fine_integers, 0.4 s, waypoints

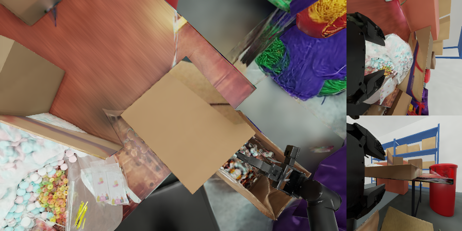R 229 -404 26, 76 65 -1, -1 -2 -100, 82. L 268 442 269, 76 -33 -57, -39 -92 2, 82. Camera 433 -155 841, 2 -9 -100, -36 -93 8
22872,-40393,2595,-14818,6698,-6713,8240,26782,44156,26878,25689,-5069,13458,8240

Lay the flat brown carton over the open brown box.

27074,-36617,2772,-14734,6664,-6692,8196,26782,44156,26878,25689,-5069,13458,8240
